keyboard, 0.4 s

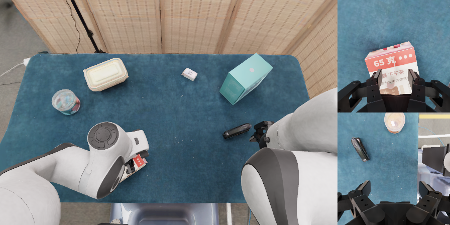R 239 539 91, 0 100 -1, -5 -1 -100, 85. L -144 770 125, 0 100 1, 36 0 -93, 46. Camera 848, 1 93 38, 100 -1 0

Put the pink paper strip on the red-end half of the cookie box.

L> r28 z9
